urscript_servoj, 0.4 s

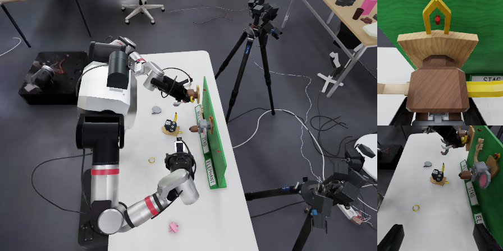R joints -5 -63 -11 -119 66 -78 22, 246 -201 339, -2 81 -58, 100 -2 -7, 87. L joints -11 60 -31 -137 -5 65 22, 340 244 234, 73 0 -68, 1 -100 0, 57. Camera 231 -695 1285, 7 57 -82, 99 -13 0
servoj([-0.0924, -1.0922, -0.1853, -2.0736, 1.1441, -1.3650, 0.3792]) # right
rq_move(0) # right
servoj([-0.1908, 1.0436, -0.5458, -2.3864, -0.0827, 1.1308, 0.3762]) # left
rq_move(88) # left

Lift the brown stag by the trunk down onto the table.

servoj([-0.1346, 1.0705, -0.5326, -2.4678, -0.1083, 1.1628, 0.3587]) # left
rq_move(206) # left
